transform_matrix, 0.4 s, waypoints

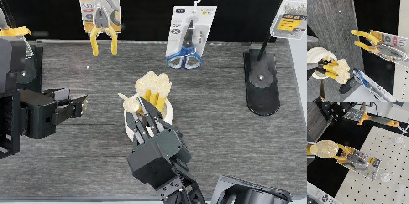R 472 46 242, 90 42 -13, 44 -82 38, 13. L 490 167 233, 60 -51 -62, -42 -86 29, 36. Camera 153 29 875, 47 -1 -88, 3 -100 3
right matrix: -0.053 0.435 0.899 0.472 0.394 -0.818 0.419 0.046 0.918 0.376 -0.128 0.242; gripper: 0.013
left matrix: 0.679 -0.422 0.601 0.490 -0.085 -0.858 -0.506 0.167 0.729 0.292 -0.619 0.233; gripper: 0.036

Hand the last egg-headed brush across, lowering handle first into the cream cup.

right matrix: 0.312 0.421 0.852 0.537 0.144 -0.907 0.395 0.031 0.939 -0.001 -0.344 0.248; gripper: 0.000
left matrix: 0.568 -0.434 0.699 0.467 -0.103 -0.881 -0.462 0.184 0.816 0.190 -0.545 0.214; gripper: 0.037
